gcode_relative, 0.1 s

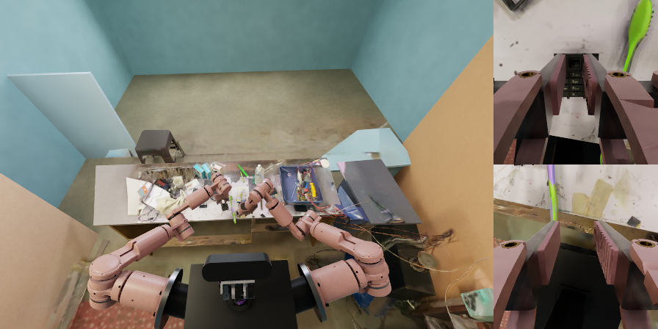R 384 -9 97, 21 18 -96, 21 -97 -14, 29. L 495 107 26, 8 -1 -100, 25 -97 3, 15. Camera -118 -22 1187, 62 -2 -79, -4 -100 -1

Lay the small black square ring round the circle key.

T1 G91 G1 X0.0 Y0.0 Z0.0 A0.0 B0.0 C0.0 S30.0
T2 G91 G1 X-0.9 Y-0.2 Z-0.1 A0.0 B-0.1 C0.1 S0.0
